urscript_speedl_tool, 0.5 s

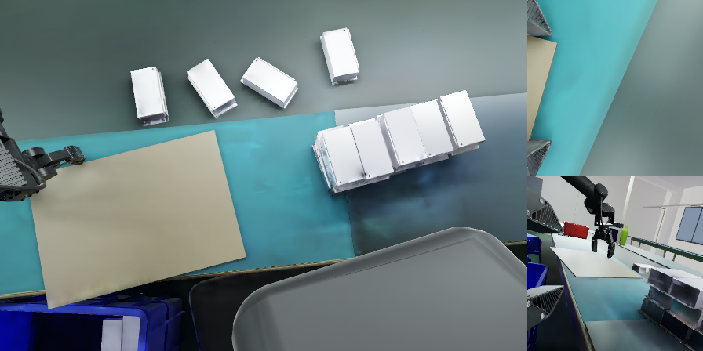R 210 767 -54, -88 18 43, 26 95 15, 61. L -419 881 172, -9 98 16, 87 0 50, 108. Camera 867, 0 98 19, 100 0 0

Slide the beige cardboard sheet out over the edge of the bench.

speedl(in_tool([-0.093, 0.045, 0.089, 0.16, 0.02, 0.24]), a=5) # right
rq_move(112) # right
speedl(in_tool([-0.107, 0.059, -0.020, -0.01, 0.00, 0.03]), a=5) # left
rq_move(1) # left
